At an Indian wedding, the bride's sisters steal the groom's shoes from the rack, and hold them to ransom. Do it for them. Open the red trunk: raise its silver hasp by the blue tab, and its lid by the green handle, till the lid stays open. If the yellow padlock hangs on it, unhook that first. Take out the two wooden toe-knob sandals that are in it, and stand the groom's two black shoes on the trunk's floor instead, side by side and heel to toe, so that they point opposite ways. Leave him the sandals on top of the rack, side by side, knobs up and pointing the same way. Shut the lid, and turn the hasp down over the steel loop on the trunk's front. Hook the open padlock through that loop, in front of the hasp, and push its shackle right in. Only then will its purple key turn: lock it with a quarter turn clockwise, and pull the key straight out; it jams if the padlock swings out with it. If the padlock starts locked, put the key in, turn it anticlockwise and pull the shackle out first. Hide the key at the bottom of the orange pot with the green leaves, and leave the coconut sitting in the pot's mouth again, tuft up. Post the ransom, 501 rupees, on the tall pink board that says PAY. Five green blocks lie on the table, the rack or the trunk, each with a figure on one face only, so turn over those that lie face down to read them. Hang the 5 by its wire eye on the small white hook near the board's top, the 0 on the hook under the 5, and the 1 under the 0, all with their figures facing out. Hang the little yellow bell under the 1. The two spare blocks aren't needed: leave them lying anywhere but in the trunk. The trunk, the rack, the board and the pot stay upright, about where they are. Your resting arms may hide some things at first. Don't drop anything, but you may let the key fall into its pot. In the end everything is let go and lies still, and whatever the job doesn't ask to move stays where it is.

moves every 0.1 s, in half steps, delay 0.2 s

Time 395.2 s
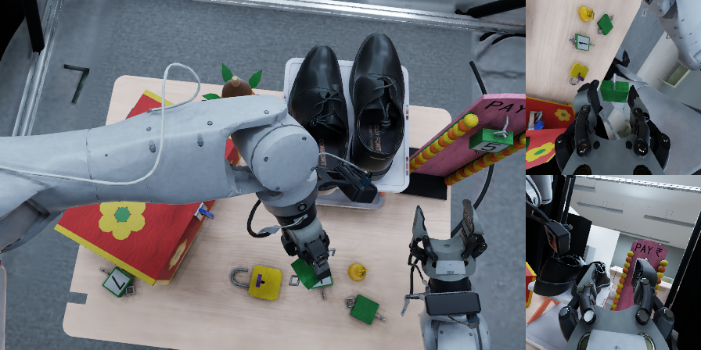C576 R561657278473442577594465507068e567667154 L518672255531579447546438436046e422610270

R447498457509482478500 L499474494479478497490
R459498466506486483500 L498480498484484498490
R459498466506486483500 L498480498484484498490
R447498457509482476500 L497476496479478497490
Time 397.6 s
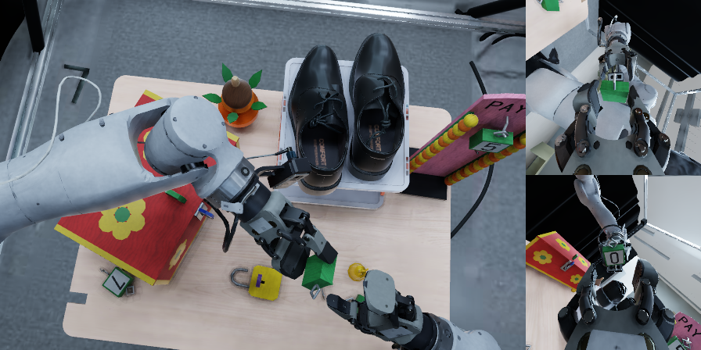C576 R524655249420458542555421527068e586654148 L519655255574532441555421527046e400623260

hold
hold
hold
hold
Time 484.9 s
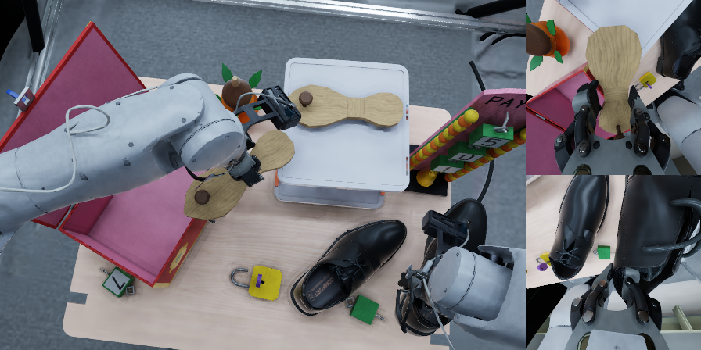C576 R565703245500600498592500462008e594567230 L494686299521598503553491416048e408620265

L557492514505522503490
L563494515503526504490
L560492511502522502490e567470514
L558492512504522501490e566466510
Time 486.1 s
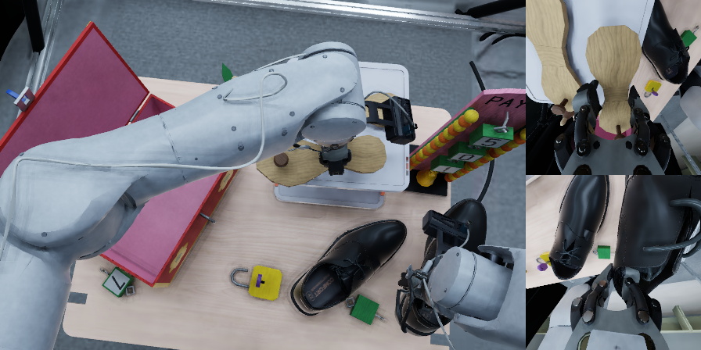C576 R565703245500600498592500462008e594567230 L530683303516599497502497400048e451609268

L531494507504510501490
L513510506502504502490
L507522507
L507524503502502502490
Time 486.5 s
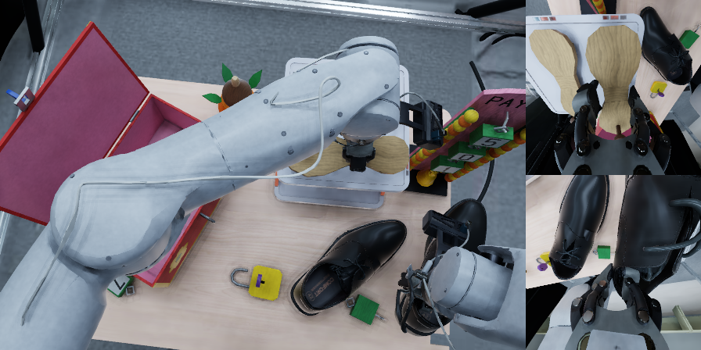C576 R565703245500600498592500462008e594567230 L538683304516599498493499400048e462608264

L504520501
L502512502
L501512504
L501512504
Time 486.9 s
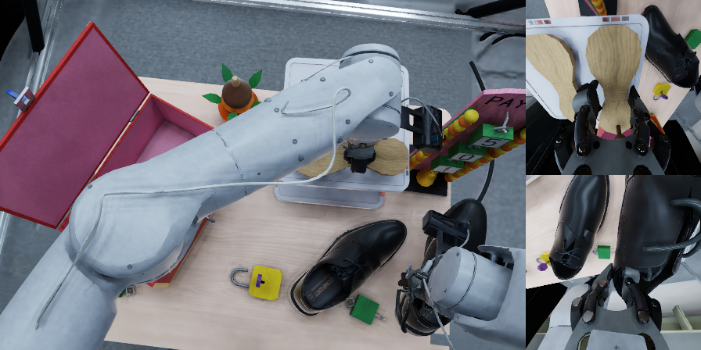C576 R565703245500600498592500462008e594567230 L539687304515599499492500400048e465610262

L498514502
L498512502
L500510502
L500504502500502500514
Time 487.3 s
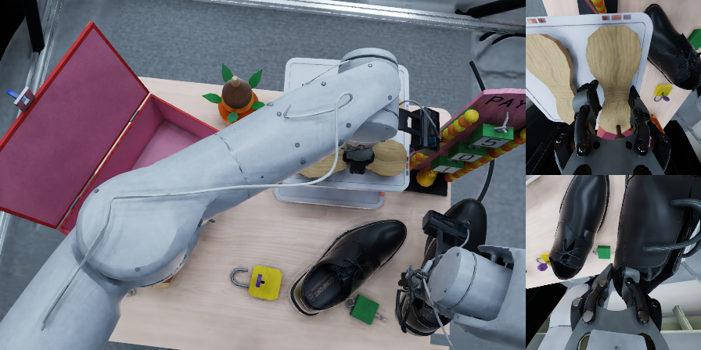C576 R565703245500600498592500462008e594567230 L539690304515599499492500400048e465611262

L500500502500502500513
L499498504502500500511
hold
hold
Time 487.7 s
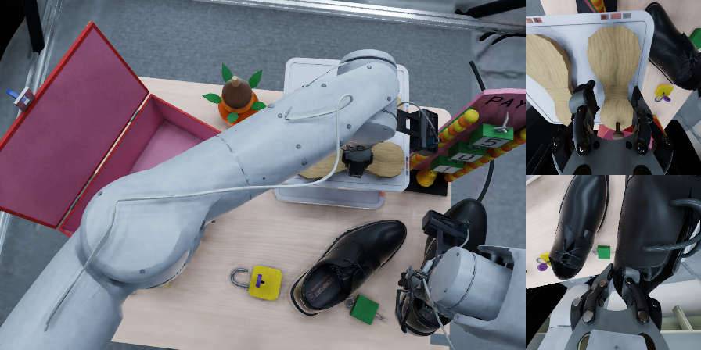C576 R565703245500600498592500462008e594567230 L539691304515599498491500400060e466611261

hold
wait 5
R530500498 L500470498
R558500494 L500440498
R568500494 L504432499
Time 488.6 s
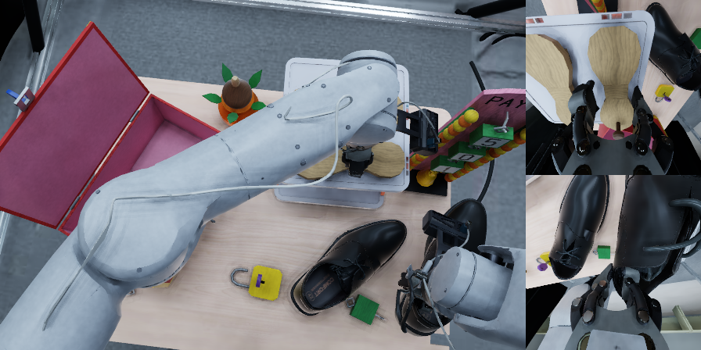C576 R566704245499600498593500463008e595567229 L539689304515599499491500400060e464610262

R568500494 L496464474498490502494
R572500493 L490492449499478504494
R568500494 L490504443497482505500
R568498494 L487508437497482505493
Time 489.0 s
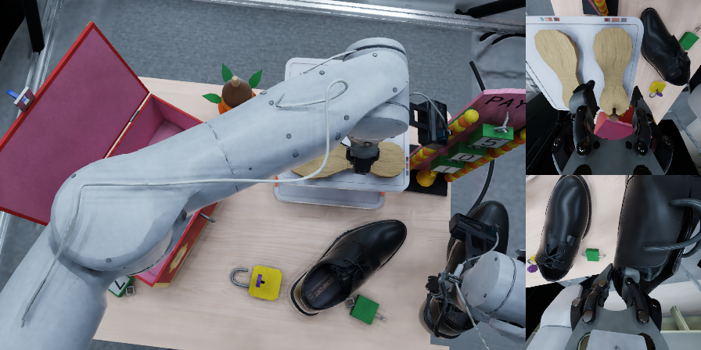C576 R580704243499600498593500463008e597565224 L538681300513599501501501400055e460606265

R572498493e520498471 L484512432499478506493e470488513
R570498494e518500473 L484512432499482506495e477482509
R536500497 L481520440499480506493
R512500500 L479528440499476504493
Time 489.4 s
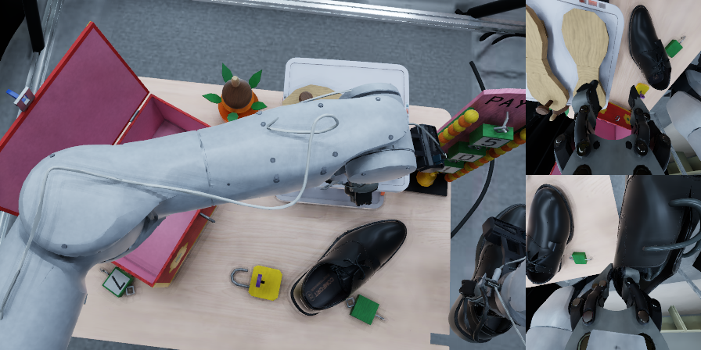C576 R593704242500600498593500462008e600564220 L535683287509600501516500401048e453606268

L481530440497480505500
L479534440497480505493
L477542443497476505494e490504501
L478544445495480505500e494504501
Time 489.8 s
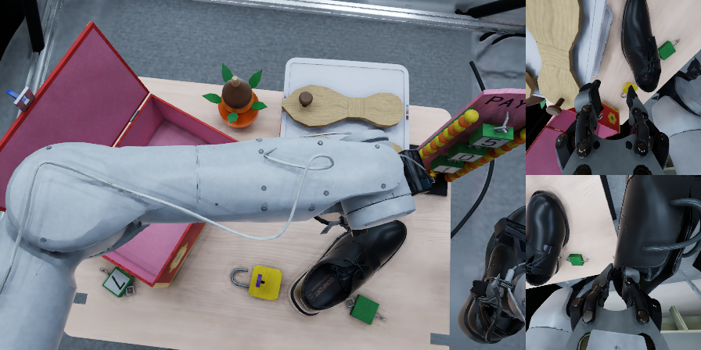C576 R595704242500600498592499462008e600564219 L531688277506600502534500406040e450607268

L475542451497480507500
L476540449497478505500
L478538447496480503500
L487524466496488503500
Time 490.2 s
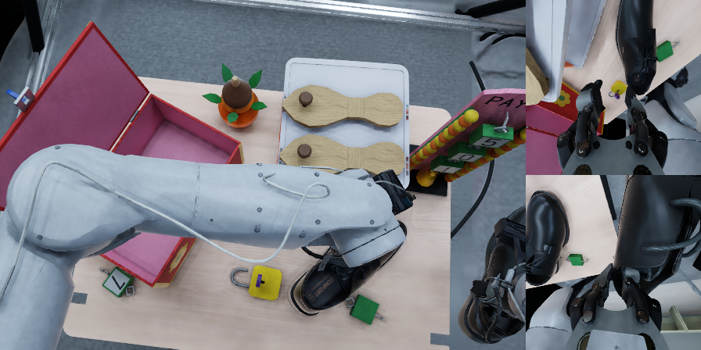C576 R595704242500600498592500462008e601564219 L527696267503600501549500413036e449609269

L490520471496490503500
L490520473498488502500
L489520469496490503500
L491516477496492503500
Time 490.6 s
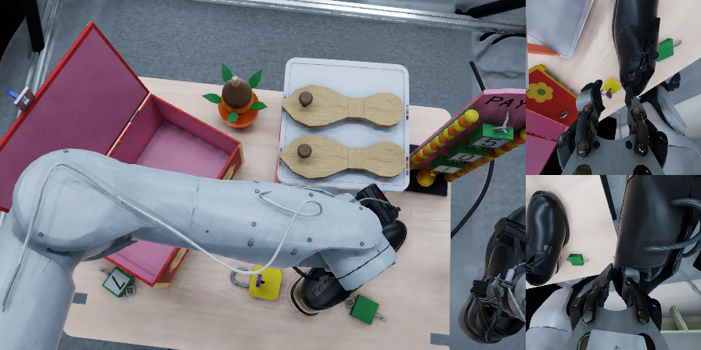C576 R595704242500600498592500462008e601564219 L524701261501600501558500418036e448613268

L493514481498494500500e502500500
L495512482498496500500e502498500
L494508489498496502500
L496508488498494502500
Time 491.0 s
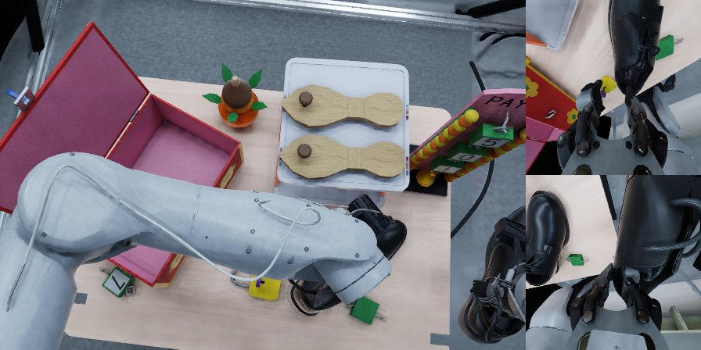C576 R595704242500600498592500462008e601564219 L522704257500600500562500421036e448614268

L496510484
L496508484498496500500
L498504488
L499502494
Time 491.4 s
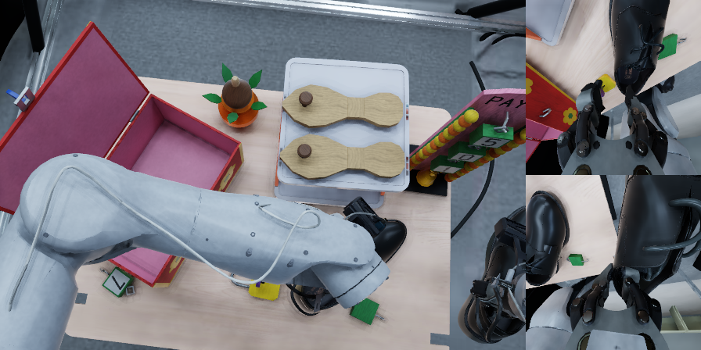C576 R595704242500600498592500462008e601564219 L522705256499600499564500424036e448615268

hold
hold
hold
hold
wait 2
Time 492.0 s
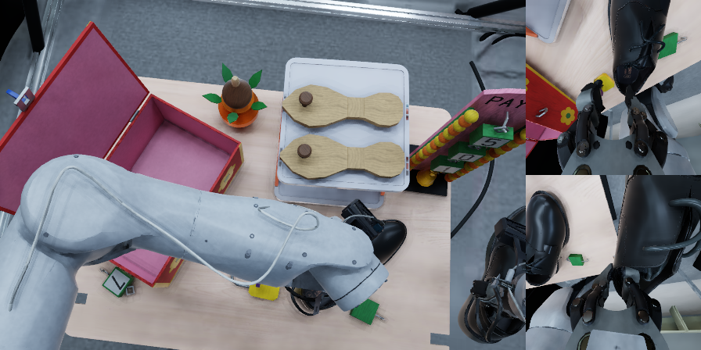C576 R595704242500600498592500462008e601564219 L521705255499600499565500424036e448617267

hold
L502530498500506500500
L502554498500510500500
L498552498500508502500
L498542498500506500500
L500538500
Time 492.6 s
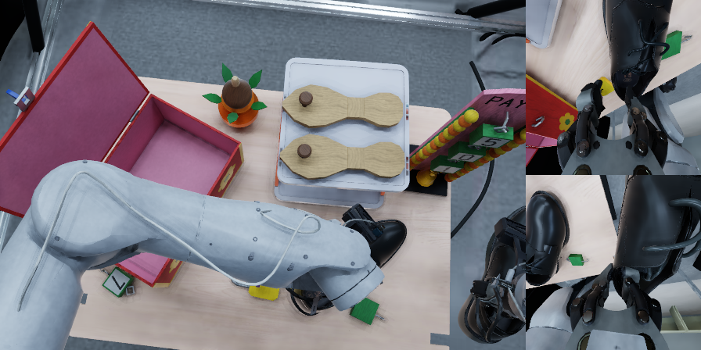C576 R595704242500600498592500462008e601564219 L522713254499600498561499421036e448619267

L498534500
L500524500500502502500
L500520502
L498518502
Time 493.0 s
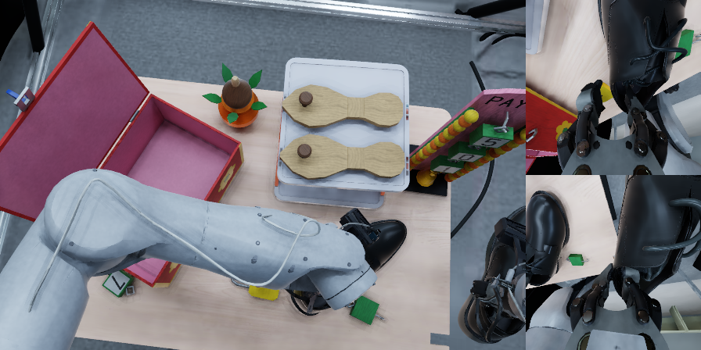C576 R595704242500600498592500462008e601564219 L522719254499600498559499420036e449623265

L498518502
L500516502
L500516502
L500516502
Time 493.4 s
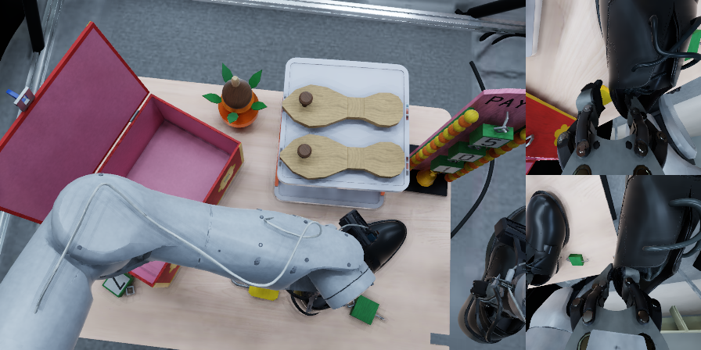C576 R595704242500600498592500462008e601564219 L522722254499600498559499420036e450624264

L500512502
L500506502502500500464
L500502502502500500464e496508499
L498502500500502500477
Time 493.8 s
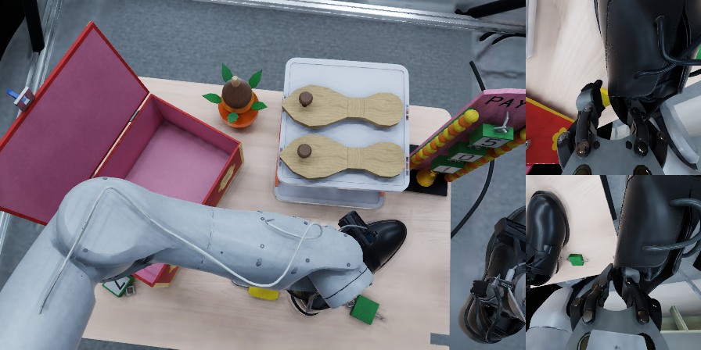C576 R595704242500600498592500462008e601564219 L522724254499600498559499420023e450626264

L499502496498502500492
L498502498500500500493
L498502498500500500493
hold
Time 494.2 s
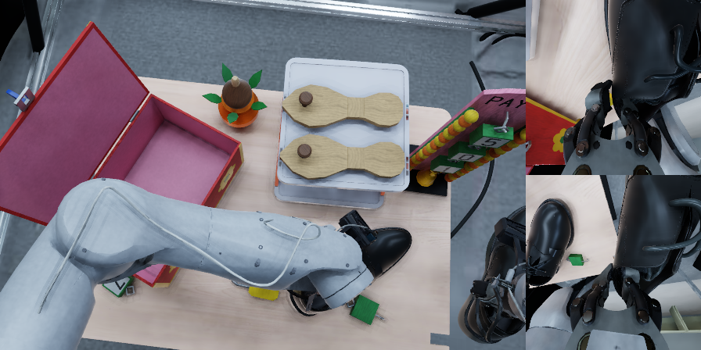C576 R595704242500600498592500462008e601564219 L522724255500600499559499419007e450626264

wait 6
L496472499
L494442499
L501442504
L483452511500496498494
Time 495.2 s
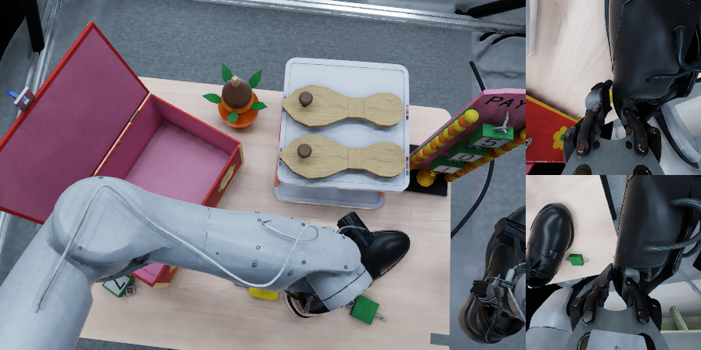C576 R595704242500600498592500462008e601564219 L520720253498600498559499419007e448625265

L457456508498494498494
L447454512498494498494
L447454510497496496494
L445454510495494497494
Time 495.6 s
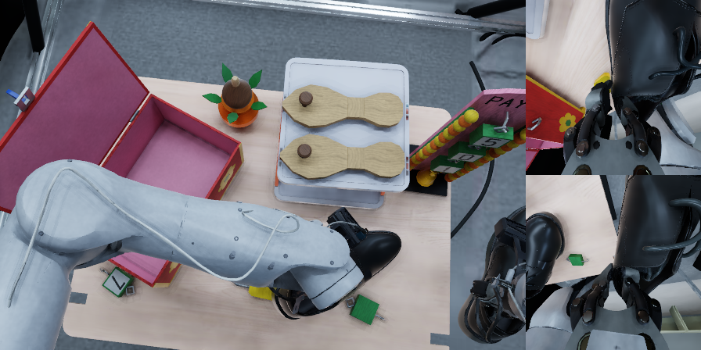C576 R595704242500600498592500462008e601564219 L512712254498600496561498421006e439619268

L443454510496494499494
L469468511
R471504506500508502494 L467472509502496498494e453492499
R442510515502516502494 L453468507500494498494e437488497
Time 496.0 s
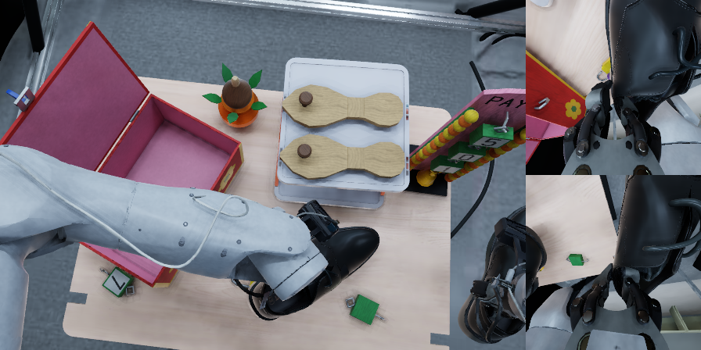C576 R595704242500600498592500462008e601565219 L501705254499600492563495422006e426615270

R420512518505514505494 L439464509498492498494
R445508508503508504494 L465474509
R449510508501508504494 L465474509502496498494
R438512515503514504494 L453468507501496496494
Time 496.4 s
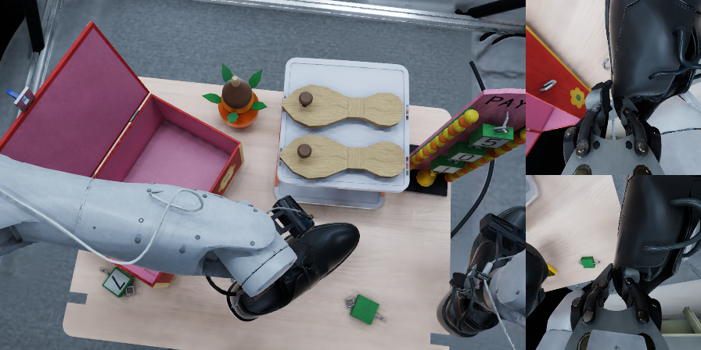C576 R584705245498600500588502452007e602568221 L491700255499600491566494425006e415612269

R422512518503514506494 L439464509502492498494
R447508508501508504494 L463474508
R447510508502508502494 L465474507500496498494
R437512511502514502494 L451468507500496498494
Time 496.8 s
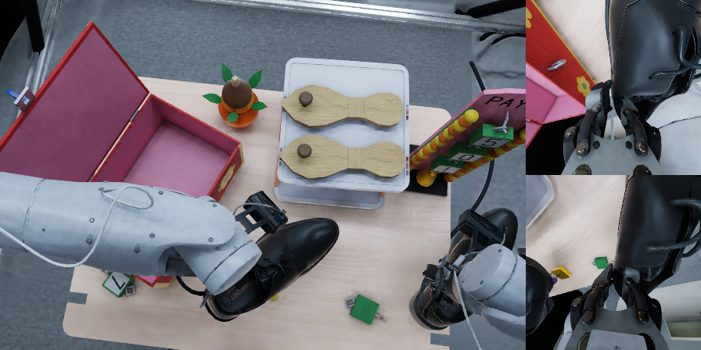C576 R573707248496600502583504445007e602572224 L480695254499600491568493427006e404608266

R419512512503514506494e502542526 L439464509502492500494
R449508508501508504494e502530516 L463476510
R446508506501508504494 L463476508502496498494
R437510511502514502494 L449470508502494498494e446462465
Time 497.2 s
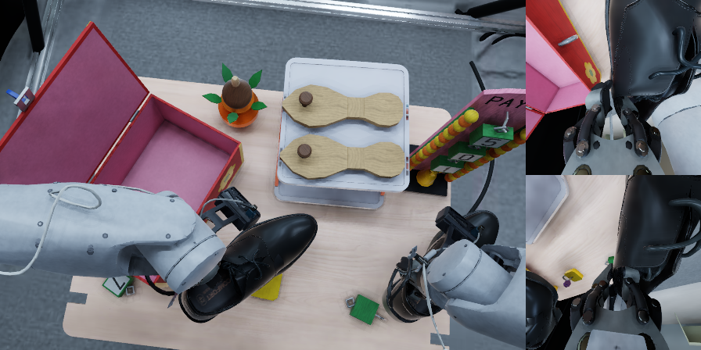C576 R561709251495600505577507437007e602578229 L470691255500599490570493429006e393603261

R422512518505514503494 L435464510502490500494e437458455
R449508510502506502494 L461474510502494500494
R449508508500506502494 L467478521504490499494
R437510513502514502494e481536533 L458474532506486497494
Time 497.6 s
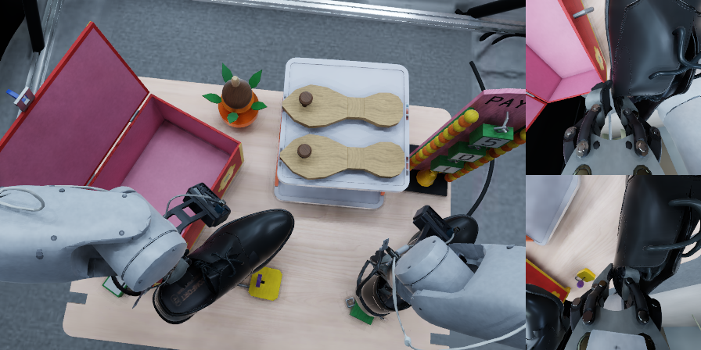C576 R550711254495600507571509430007e599584235 L460686255500599489573493432006e383599254

R422512518505514503494e473544538 L447470540508480497494
R447508508503508504494 L468478529506486499494
R449508508502508502494 L475488536508486499495
R439510513502514502494 L469494549510480499495
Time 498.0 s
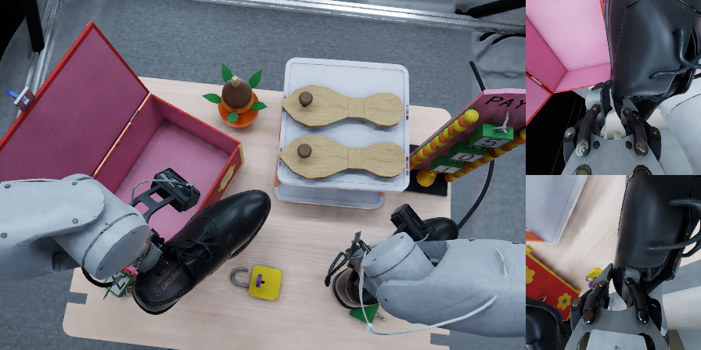C576 R538713257495599510562511423007e593590242 L451682260502600492580494440006e376596246

R425510513503512504494 L462496556510476501494e480486475
R447508508502508502494 L474494542506484501494e490486485
R472504502 L477496538506486501494
R492502499e502512502 L479500535506486501494
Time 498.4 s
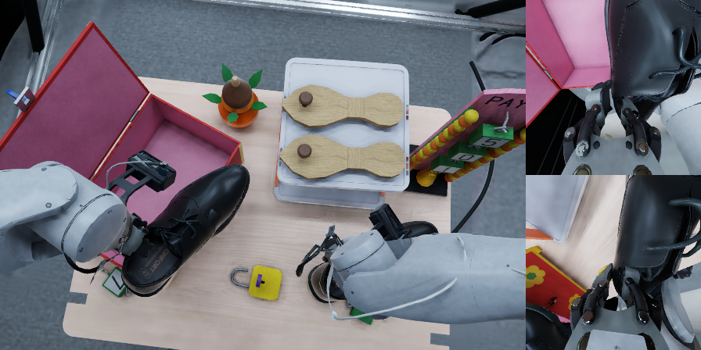C576 R528714260495599512556513418007e589593246 L445682267502600495586496449006e373595242

Re506508497 L479502535506486501494
L484500531504490499494
L488500526504492499494
L489500522504492501494
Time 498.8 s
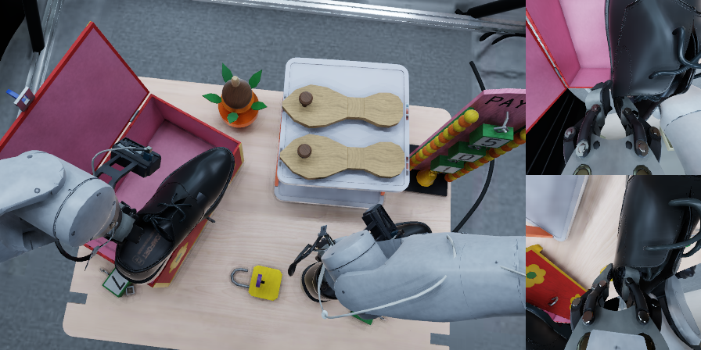C576 R527715259495599512556513418007e588595247 L441683272501600497590498456006e372595241

L491498520502492502494
L491498522502494500495
L493498521504494499495
L493498519504494501494e502488500
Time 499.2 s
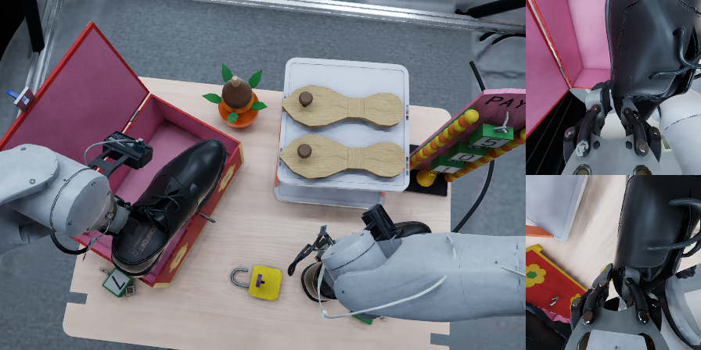C576 R527714260495599513556513418007e588595247 L439683274500600497592499460006e371595240

L494498517504496501494e502488502
L496496515
L500494512
L502494512
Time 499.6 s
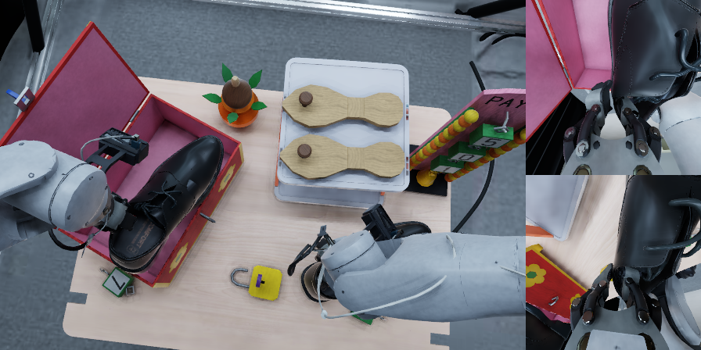C576 R527714260495599513556513418007e588595247 L438684275500600498592499461006e372594240

L501494510
L501494510
L501494510
L501494510
L501494510
L501496510
L501498508
L501498504
hold
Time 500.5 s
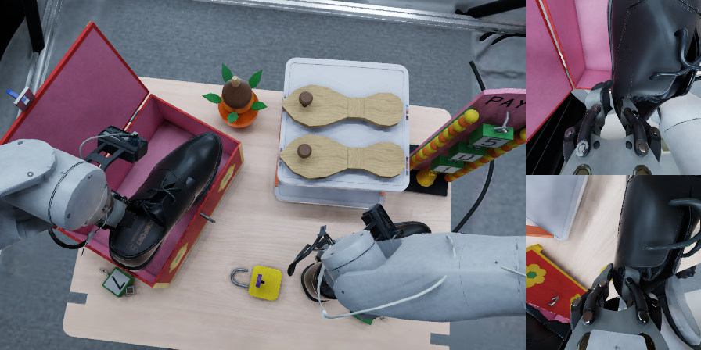C576 R527714260495599513556513418007e587596247 L438683276500600499592500462006e372594241

hold
R491514507 L505492505493492505495
R482526517 L509486507483484511495
R484534513 L514508510483490511495
R491534505 L512532510489498508495
R498530498 L504554499494498503495
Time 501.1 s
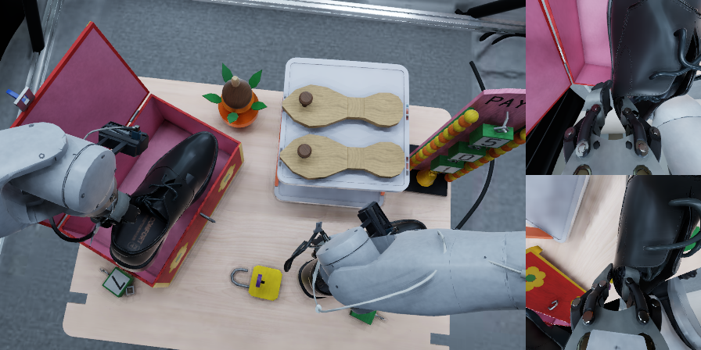C576 R525718262495599513556514418007e585598248 L439682277495599491595502468006e376594246

R500526498 L503566493498496498495
R500516498 L498568488503496495495e500524502
R500508500 L498566486507498495495e493526495
R502504498 L496564484509500495495
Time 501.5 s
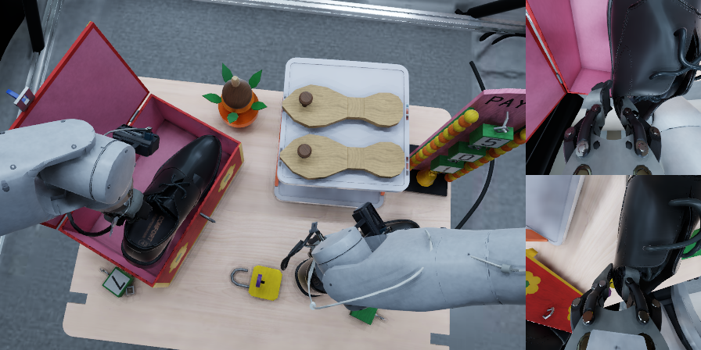C576 R524723262495599513556514418007e584601250 L440694278496600491595502470006e379598249

R502504498 L498564484509500495495
R502504498 L498538486
R502504498 L498534486504500497495
R502504498 L501538490505502495495
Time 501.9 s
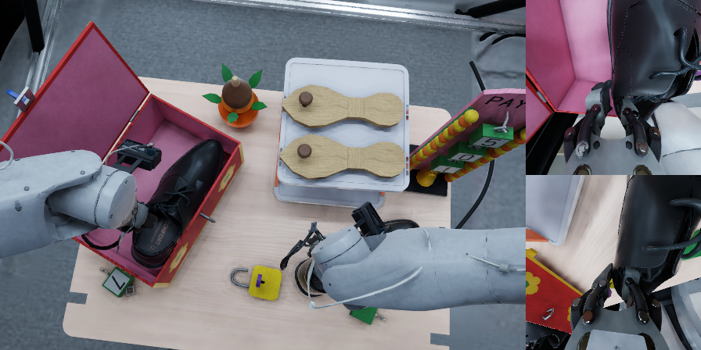C576 R524723262494599513556514418007e584602250 L440705276499600497596500470006e377602248

R502504498 L500540486503502495495
L500526488
L501520490502500498495
L503522492504500497495
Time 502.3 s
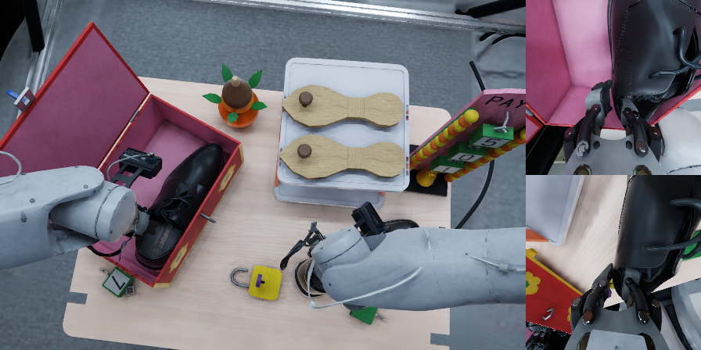C576 R524723262494599513556514418007e583602250 L440711275501600502595499470006e376605247

L502520490
L502514488500500498495
L504514489502500498494
L504514489
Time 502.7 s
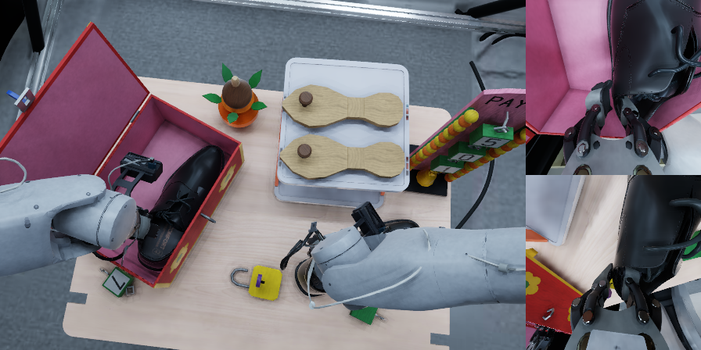C576 R524723262494599513556514418007e583602250 L440714275502600504596499470006e376607246

L504514489502500498494
L504516489
L504512487
R502500498498500500524 L504508487498502498518
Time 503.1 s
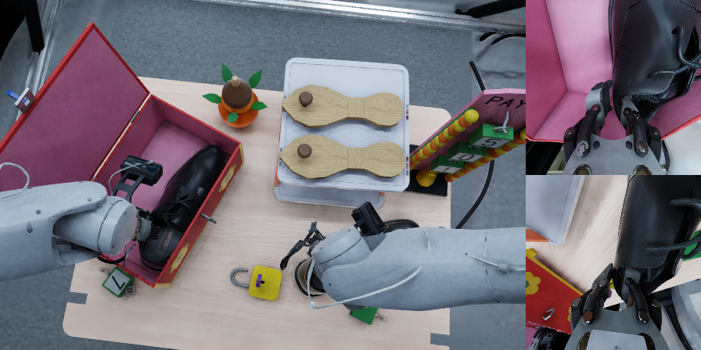C576 R524723262494599513556514418007e583602250 L440717275503600507596499472006e376608246

R502500498498500500524 L504508487498502498518
R502500498500500500518 L502506488498502500515
R498498502 L501504492
R498498502 L501502494
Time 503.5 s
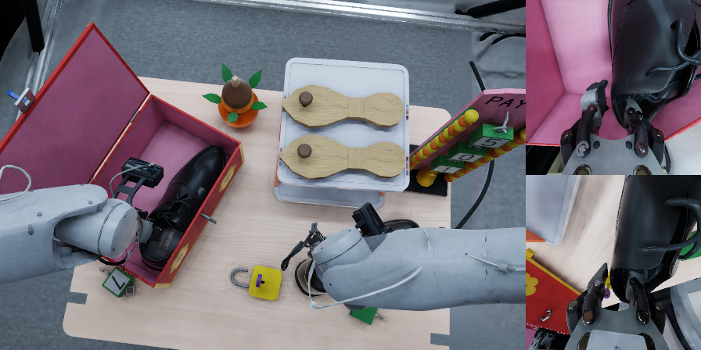C576 R525724261494599512556513418029e583602250 L440717274504600507596498471023e376609245

R498496502 L499502494
R498496502 L499502494
R498496502 L499502494
R499496504 L499502496
R499496504 L499502496
R499496504 L499502496
R499496504 L499502496
R497498505 L499502496
R496498503 L499502496
hold
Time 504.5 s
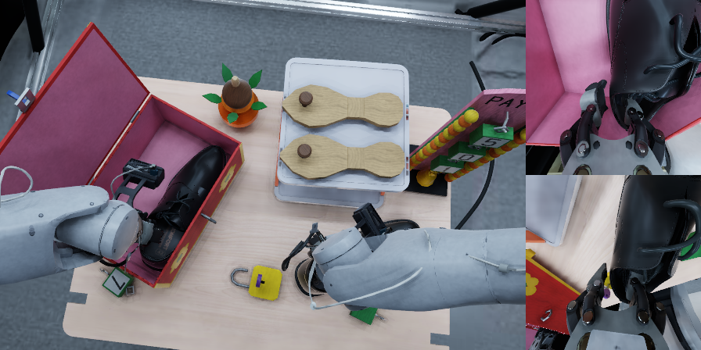C576 R525723262494599512556513418029e584601250 L441717274504600507596498470024e376609246

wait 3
R501456494 L500470500
R504414487 L500440500
R519404491502490500500 L501412508
R537418490502480498500e556444453 L501400508
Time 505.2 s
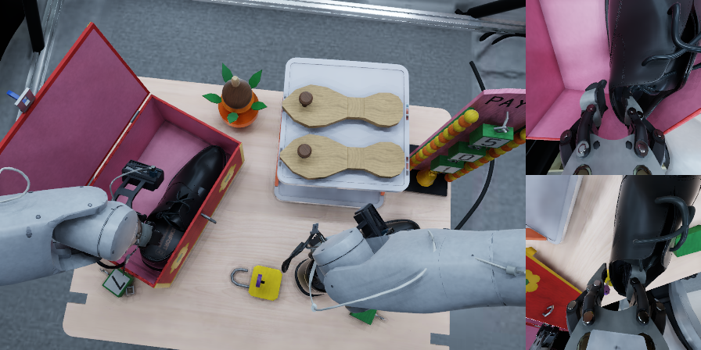C576 R526713260495599512557513419029e588596246 L440710272503600505595498470024e374606244

R557448490499472496500e563462446 L527418508502506498500
R566470492500470498500 L552444507499514496500
R554486494500482498500 L545468501498512498500
R547492493498484498500 L549484501498514498500
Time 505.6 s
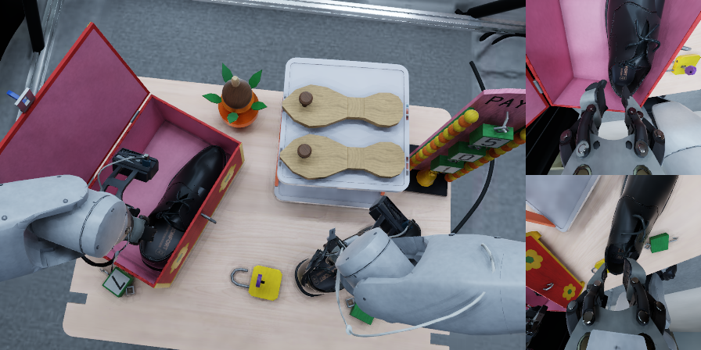C576 R535704258495599511572511432029e596588239 L445697273504600504594497466024e374601244

R549494491497478496500 L564496497498518498500e541514543
R559492491499478496500 L574498497498520498500e552518551
R536494495500488498500 L546500497498512500500
R538494494498488498500 L546500497498512500505
